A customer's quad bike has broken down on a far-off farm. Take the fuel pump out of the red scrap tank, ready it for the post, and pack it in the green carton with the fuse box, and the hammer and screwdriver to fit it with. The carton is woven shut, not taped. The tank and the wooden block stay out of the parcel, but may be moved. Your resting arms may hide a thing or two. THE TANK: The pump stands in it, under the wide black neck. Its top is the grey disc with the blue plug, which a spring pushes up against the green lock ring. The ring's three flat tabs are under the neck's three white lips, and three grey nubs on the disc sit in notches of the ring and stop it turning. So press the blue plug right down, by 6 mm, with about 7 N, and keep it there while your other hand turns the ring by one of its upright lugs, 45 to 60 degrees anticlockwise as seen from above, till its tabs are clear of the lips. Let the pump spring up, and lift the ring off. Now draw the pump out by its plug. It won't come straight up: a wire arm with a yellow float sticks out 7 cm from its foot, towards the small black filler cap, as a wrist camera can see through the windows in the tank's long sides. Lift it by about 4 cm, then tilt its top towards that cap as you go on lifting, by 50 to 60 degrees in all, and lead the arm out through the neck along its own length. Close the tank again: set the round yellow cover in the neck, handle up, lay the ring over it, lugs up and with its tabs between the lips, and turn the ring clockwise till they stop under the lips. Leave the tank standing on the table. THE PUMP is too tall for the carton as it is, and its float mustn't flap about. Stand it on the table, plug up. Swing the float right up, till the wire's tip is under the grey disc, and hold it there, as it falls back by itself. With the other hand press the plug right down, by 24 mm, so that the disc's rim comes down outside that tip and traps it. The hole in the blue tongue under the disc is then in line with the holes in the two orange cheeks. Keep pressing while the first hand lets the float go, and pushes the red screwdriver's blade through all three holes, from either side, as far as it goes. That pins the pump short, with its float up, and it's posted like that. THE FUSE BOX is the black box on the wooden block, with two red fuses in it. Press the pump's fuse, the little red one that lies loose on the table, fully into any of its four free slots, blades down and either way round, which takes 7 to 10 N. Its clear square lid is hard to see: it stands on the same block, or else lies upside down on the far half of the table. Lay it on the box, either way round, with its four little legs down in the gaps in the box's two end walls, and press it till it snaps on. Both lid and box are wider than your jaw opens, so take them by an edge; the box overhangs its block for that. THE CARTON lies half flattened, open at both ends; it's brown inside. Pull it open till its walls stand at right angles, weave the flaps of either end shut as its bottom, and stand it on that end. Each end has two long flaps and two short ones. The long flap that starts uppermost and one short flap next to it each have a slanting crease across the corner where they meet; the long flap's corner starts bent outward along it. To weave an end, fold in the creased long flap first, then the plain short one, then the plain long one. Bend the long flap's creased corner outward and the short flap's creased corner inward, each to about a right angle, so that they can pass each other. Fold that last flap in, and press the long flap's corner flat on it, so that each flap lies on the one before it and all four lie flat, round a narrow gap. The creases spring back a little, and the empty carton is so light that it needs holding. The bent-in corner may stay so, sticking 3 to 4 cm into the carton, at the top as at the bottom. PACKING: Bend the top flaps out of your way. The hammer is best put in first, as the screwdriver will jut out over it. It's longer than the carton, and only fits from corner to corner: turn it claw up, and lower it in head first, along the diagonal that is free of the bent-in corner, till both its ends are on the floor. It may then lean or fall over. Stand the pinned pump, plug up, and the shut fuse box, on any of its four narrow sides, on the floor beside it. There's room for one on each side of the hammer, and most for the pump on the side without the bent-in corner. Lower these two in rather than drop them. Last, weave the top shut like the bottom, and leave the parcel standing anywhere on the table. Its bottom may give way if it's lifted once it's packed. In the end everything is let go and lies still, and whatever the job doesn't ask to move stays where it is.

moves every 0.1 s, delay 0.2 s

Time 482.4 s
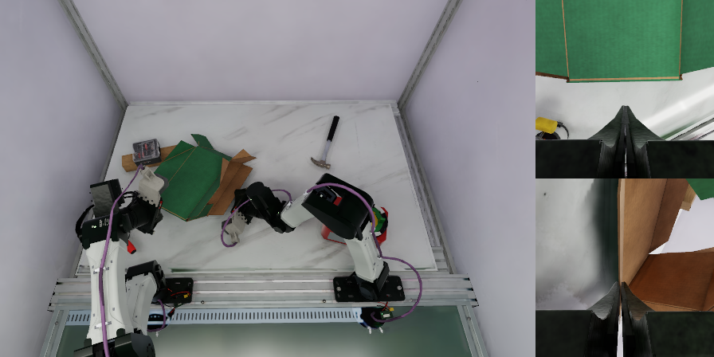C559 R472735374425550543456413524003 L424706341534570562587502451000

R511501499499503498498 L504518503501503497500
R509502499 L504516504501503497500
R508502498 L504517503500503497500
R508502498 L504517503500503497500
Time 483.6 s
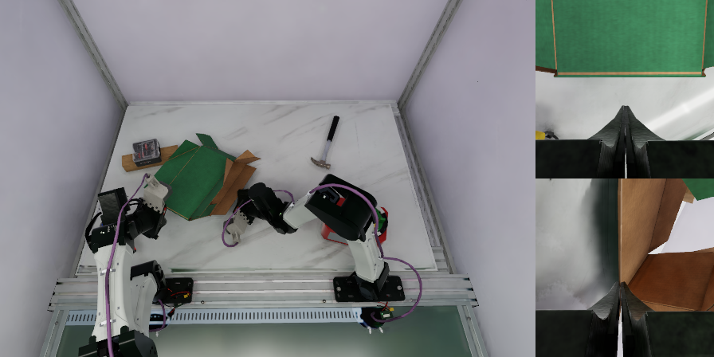C559 R475735374426551545456414525003 L424715342535569563586503450000

R502503500 L505510500498503497500
R502503500 L505510500498503497500
R502503499 L505510500498502497500
R502503499 L504510500498502497500
R502503499 L504510500498502497500
R502503499 L504510500498502497500
R502503499 L505510500498503497500
R502503499 L505510500498503497500
R502503499 L505510500498503497500
R501503500 L505510500498503497500
R501503500 L504510500498502497500
R501503499 L504509500498502497500
R500503499 L503505500
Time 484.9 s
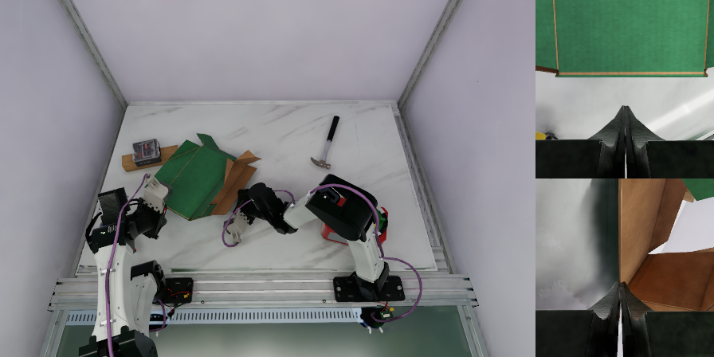C559 R475735374427551545456414525003 L424715342535569563586502449000

R500503499 L502502501
R501503500 L502502500
R501503500 L502503500
R501503499 L502503500
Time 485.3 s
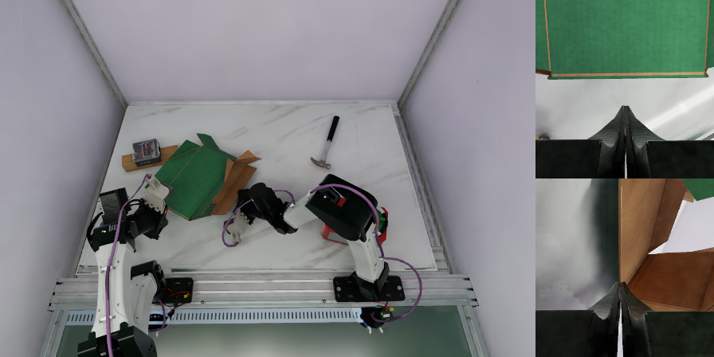C559 R475735374427551545456414525003 L425716342537569562586501449000

R500503499 L501503500
R500503499 L501503500
R501503499 L505503505
R501503500 L508503510
R501503499 L511504515
R501503499 L510505517499497499500
R500503499 L507501520499494500500
R501503499 L505497521500493501500
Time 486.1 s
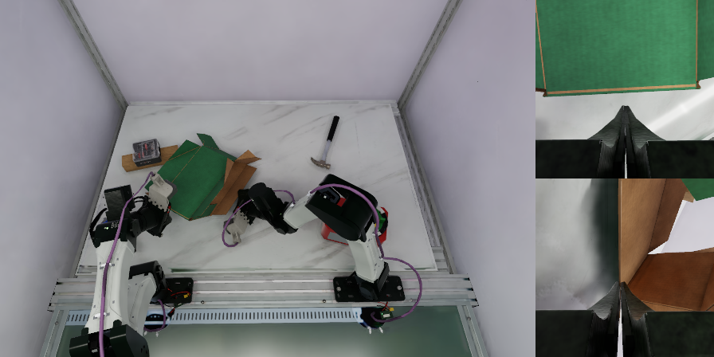C559 R475735374427551545456414525003 L428716345540569561583500445000

R501503499 L505492523500493501500
R501503499 L505487526501494501500
R500504499 L506481532504494500500
R499504498 L507478536506495500500
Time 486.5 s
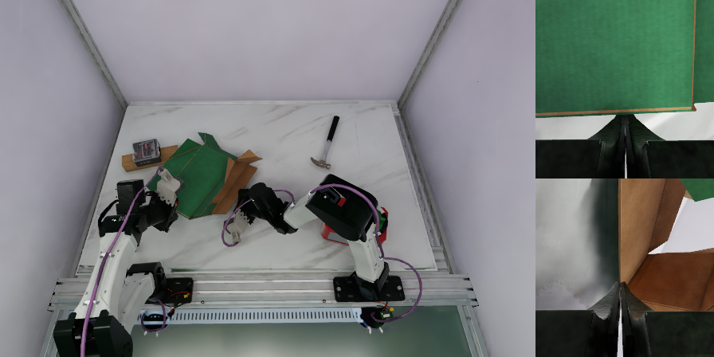C559 R475735375428551546456414526003 L432718348539572558584498446000

R498503497 L508478537507495500500
R497503496500497500498 L509479538507496500500
R497503496500497500498 L509480538508496500500
R497503496500497500498 L509482537508496500500
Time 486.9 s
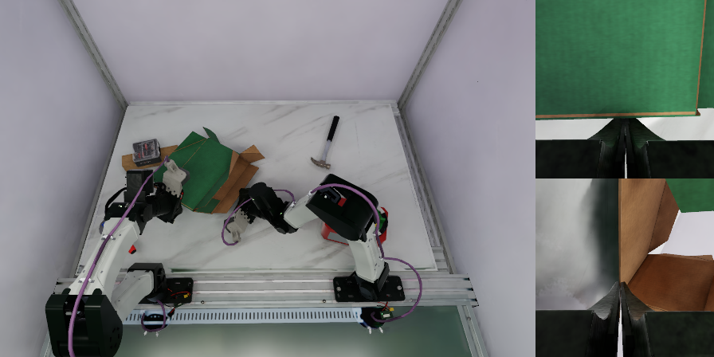C559 R476735375428551547456414527003 L435717353539574555584496446000

R497503496500497500498 L508484535507495500500
R497503496500497500498 L508484534507495500500
R497503497500497500498 L507485532507495500500
R496503497500497500498 L506485531507496500500
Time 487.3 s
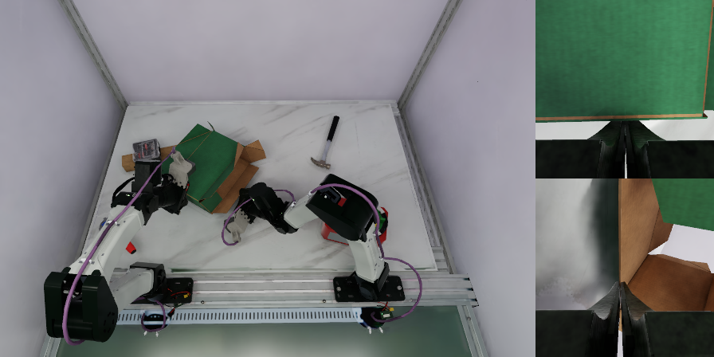C559 R476735375428551547456414527003 L438717359539574555584496446000

R496503497500497500498 L504485526507496500500
R496503497499497500498 L502485522507496500500
R496503497499497500498 L498483514507496500500
R496503497500497500498 L495481509507496500500
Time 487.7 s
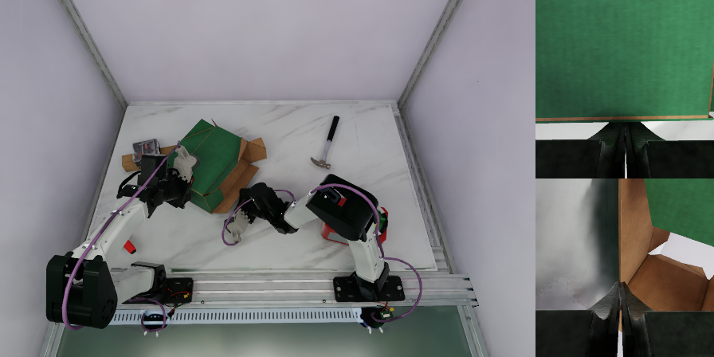C559 R476735375428551547457414527003 L440717363538574555585496447000

R496503497500497500498 L494479506507496500500
R496503497500497500498 L494480506507497500500
R496503497500497500498 L494483503505497500500
R496503497500497499498 L493487500503497500500
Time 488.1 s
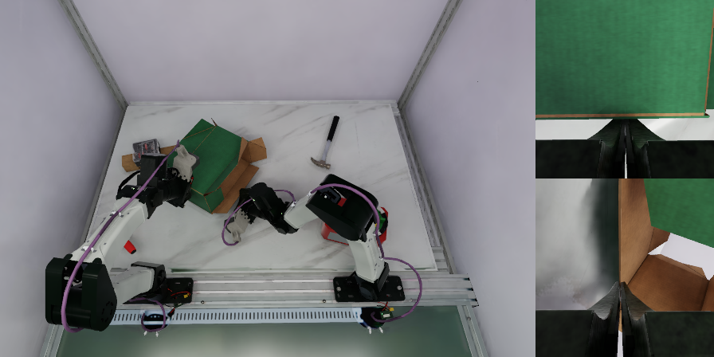C559 R476735375428551547457414527003 L440715364538572558585498447000

R497503497 L493487497502497500500
R497503497 L493487496
R498503498 L494488496
R498503498 L495491498
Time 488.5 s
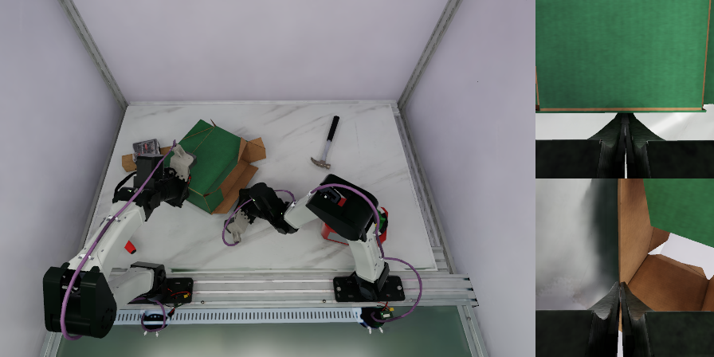C559 R476735375428551547456414526003 L439712363538571560585499448000

R498503498 L497492500
R498503498 L498492501
R498503498 L498492502
R498503498 L498492502
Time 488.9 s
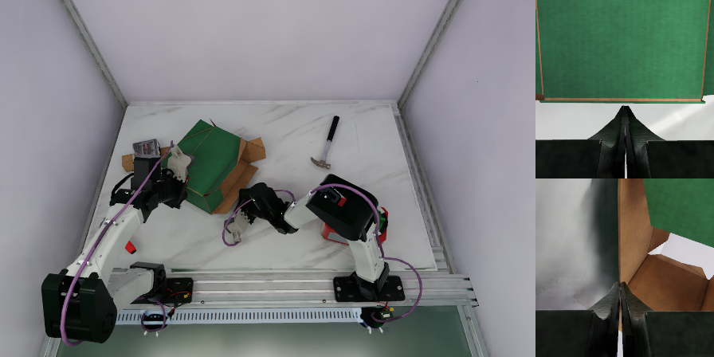C559 R476735375427551547456414526003 L438712362537571560586498449000

R498503498 L498491503
R498503499 L498491503
R499503499 L499491503
R499503499 L499491503
R499503499 L499491503
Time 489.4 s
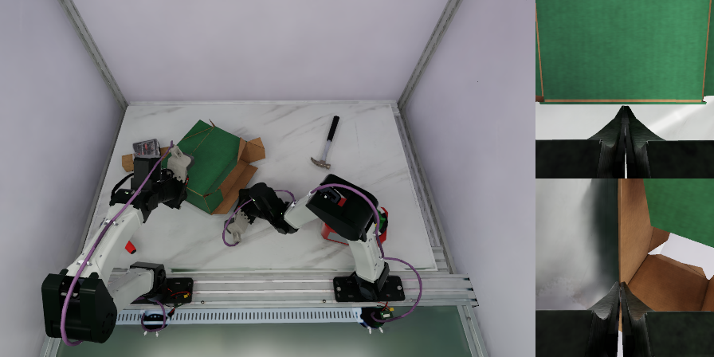C559 R476734375427551546456414526003 L438712362537571560586498449000

R499503499 L499491503
R499503499 L499491503
R499503499 L499492503
R499503499 L499493503
R499503500 L499496501
R500503500 L499498501
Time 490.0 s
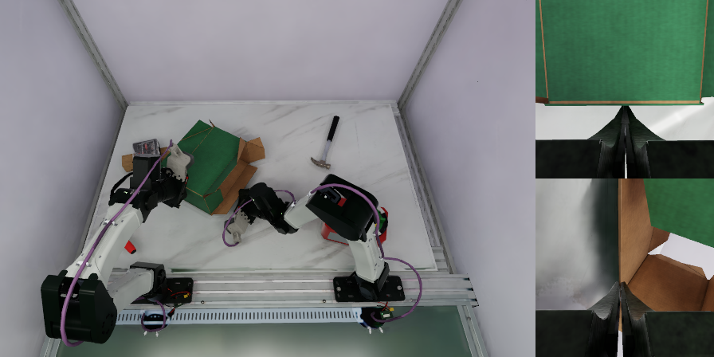C559 R476734374427551546456414525003 L438710362537570561586499449000

R500503500
R500503500 L499498501
R500503500 L499498501
R500503500
R500503500
R500503500 L499498501
R500502500
R500502500
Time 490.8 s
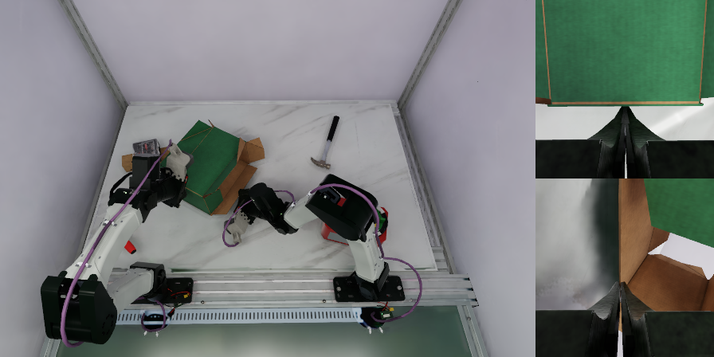C559 R475735374427551546456414525003 L437710362537570561586499449000

R501502500
R501502500
R500502500 L499505502
R501502500 L498511503500501500500
R501502500 L500511507
L504512510
R501502500 L507512511
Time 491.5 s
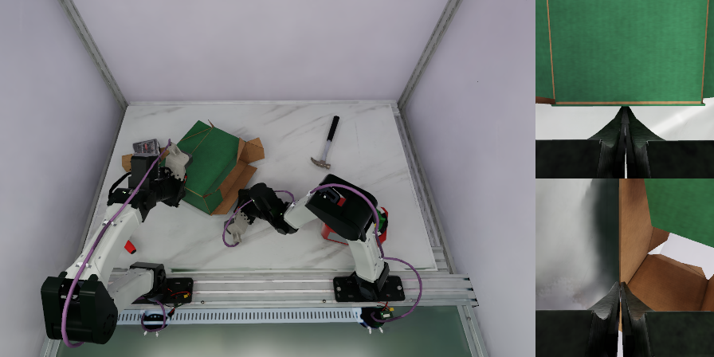C559 R475735374427550546456414525003 L437710363537570562586499449000

R501502500 L508509512
R501502500 L508505514
R501502500 L509502517
L509499519503499500500
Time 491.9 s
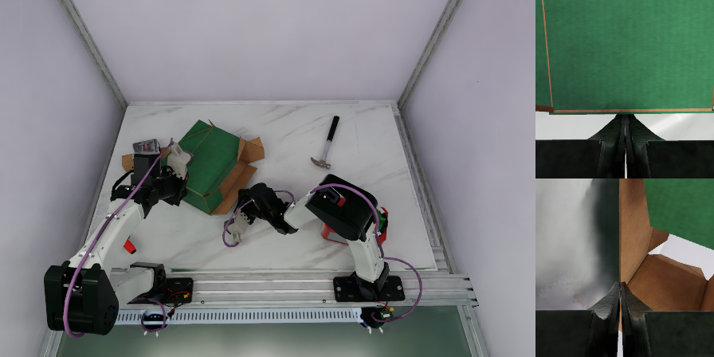C559 R475735374427550546456414525003 L437713364537571559586498449000

L509498521504499500500
L507497519504498499500
L505496516504498499500
L500488506504498499500
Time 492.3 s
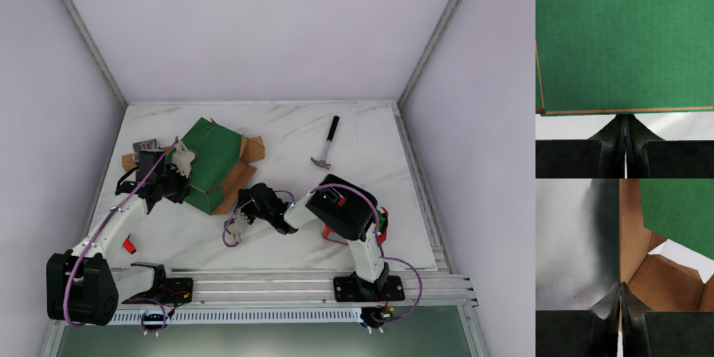C559 R475735374427550546456414525003 L439714367537573558585498447000

L495480498504498499500
L491473490504498499500
L489470482503499499500
L492483483
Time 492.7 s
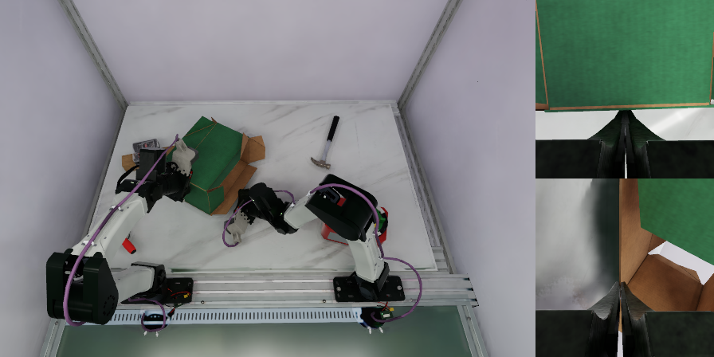C559 R475735374427551546456414525003 L439711367538571560585499448000

L496497487497501500500
L500507491495501500500
L501509494495501501500
L501507497496500500500
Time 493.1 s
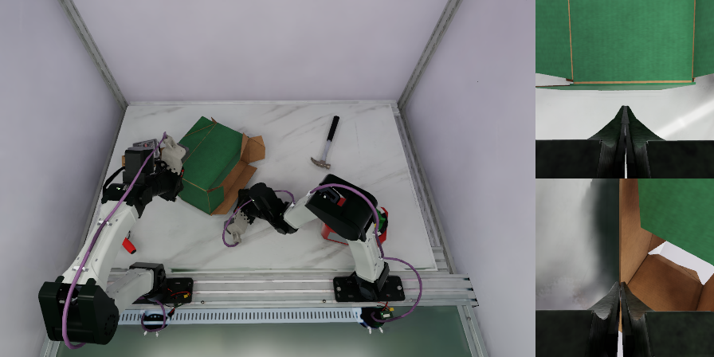C559 R475735374427551546456414525003 L436703364538567564586501449000

L501506498
L501506499
L501505500
L501505500
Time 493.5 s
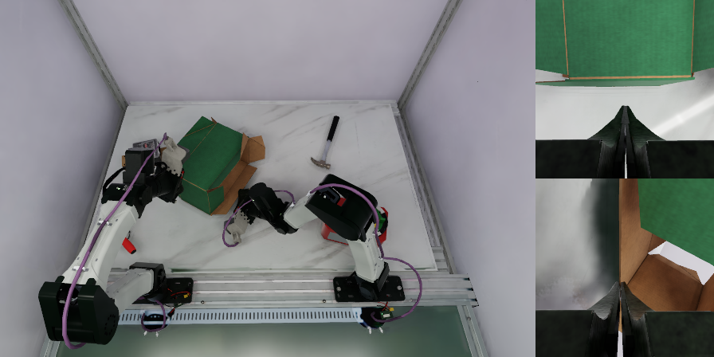C559 R475735374427551546456414525003 L436704363538569562586500448000

L501505500
L501505500
L501505500
L501504500
L501502500
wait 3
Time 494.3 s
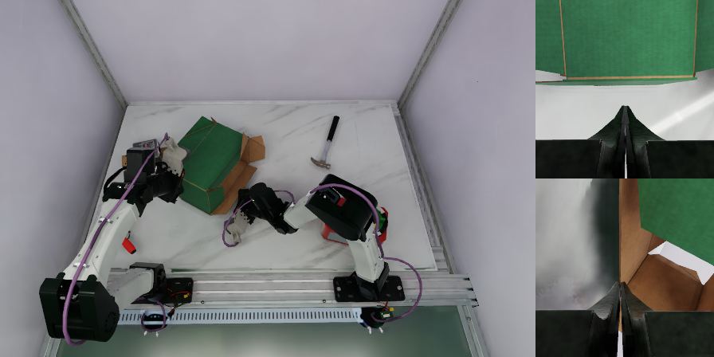C559 R475735374427551546456414525003 L436705363537570561586499448000

L492491506490489495514
L483482513480477491507
L475479518471467487509
L472485515466461485500
L472496506463458484508
L474502501461456484505
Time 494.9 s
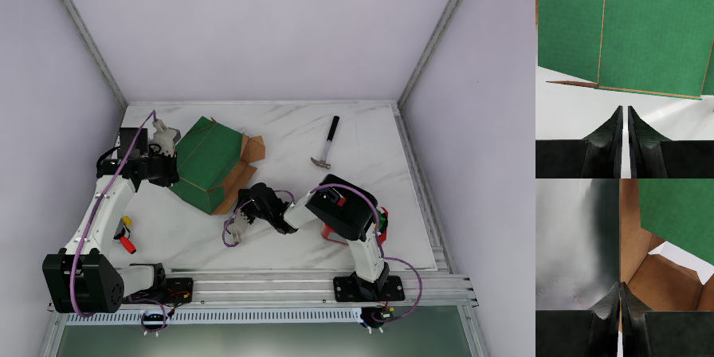C559 R475735374427551546456414525003 L431698371532576557593486466007

L474506500461455485508
L474507500461454487506
L474510500462453488505
L474512500462453490500
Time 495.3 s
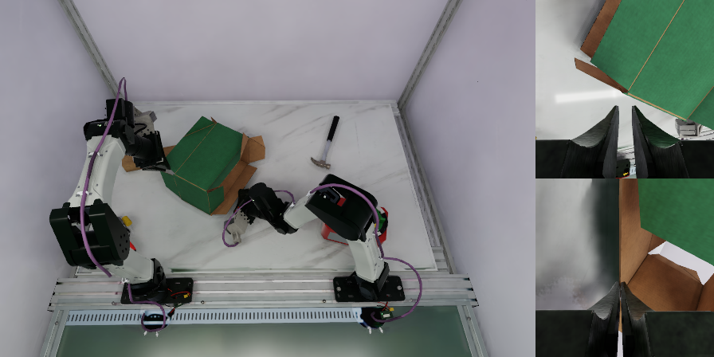C559 R475735374427551546456414525003 L422696378526587541594467512016

L475517499463454491500
L477519499463456492500
L484522495468463494500
L491522492473469496500
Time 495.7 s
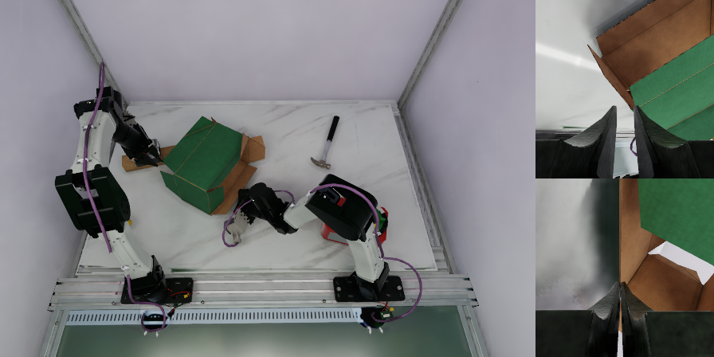C559 R475735374427551546456414525003 L414700384523595523574468558018

L502521487481480499500
L508518487487487500500
L506513489491492501500
L504512487492495501500
